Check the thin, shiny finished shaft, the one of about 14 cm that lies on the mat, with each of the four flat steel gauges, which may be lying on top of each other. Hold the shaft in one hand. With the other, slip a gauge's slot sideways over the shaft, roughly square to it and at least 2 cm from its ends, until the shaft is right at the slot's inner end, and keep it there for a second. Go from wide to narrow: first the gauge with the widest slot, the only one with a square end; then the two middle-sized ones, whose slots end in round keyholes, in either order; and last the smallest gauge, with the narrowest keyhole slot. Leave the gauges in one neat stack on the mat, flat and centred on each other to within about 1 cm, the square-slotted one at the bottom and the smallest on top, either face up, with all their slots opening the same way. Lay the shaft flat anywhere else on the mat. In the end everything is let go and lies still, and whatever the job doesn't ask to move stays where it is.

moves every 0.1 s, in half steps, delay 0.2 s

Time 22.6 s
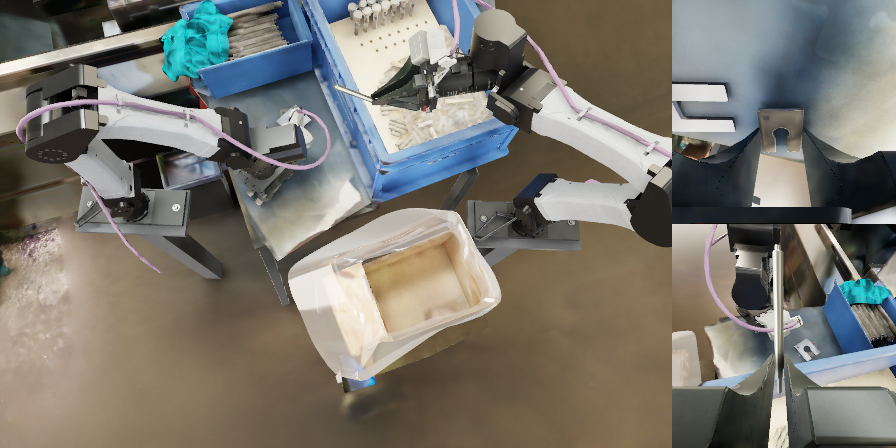C575 R513693354401512490489489599009 L460755336515598515570500429039

L497504502
L497504502
L497504502
L497504502
L497504502501500502514
L497502502501500502512
L497502502501500502511
L495502504
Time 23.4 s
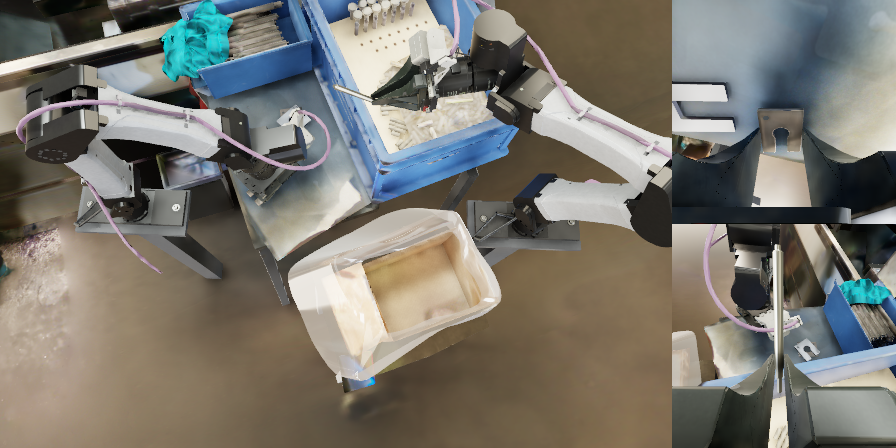C575 R513693354401512490489489599009 L461754335516598515570499428050

L498494504502500499500
L502484503502500493500
L508466504503500485500
L516448505503500478500
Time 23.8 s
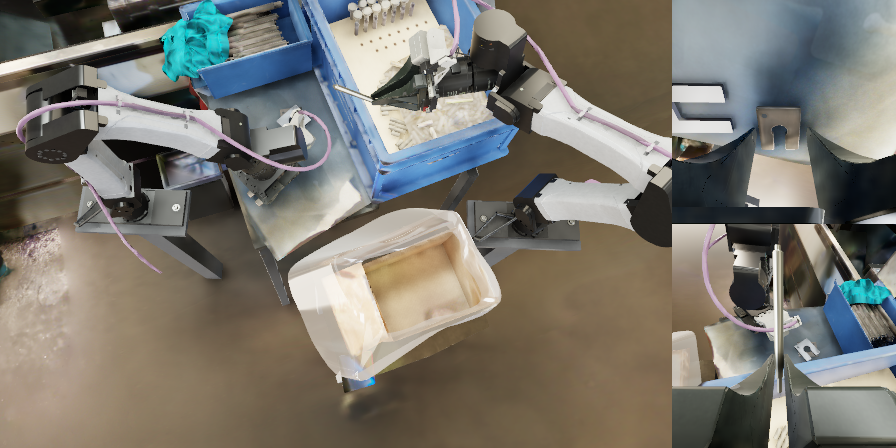C575 R513693354401512490489489599009 L461754336516597515570500428050

L524440504504490479507
L522446506502480486507
L517454512501466492512
L526450518500456487508
